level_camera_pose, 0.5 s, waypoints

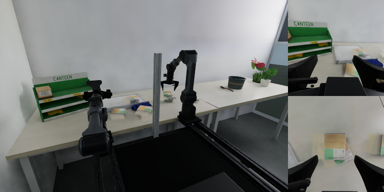R 233 400 1240, 4 96 29, 100 -3 -5, 99. L -286 305 837, -28 18 94, 96 -2 29, 100. Camera 519, 0 36 93, 100 -1 0
R558600560504596529600497495099 L429576459472518594596498529100

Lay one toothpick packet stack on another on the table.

R557612561502595530600499497100
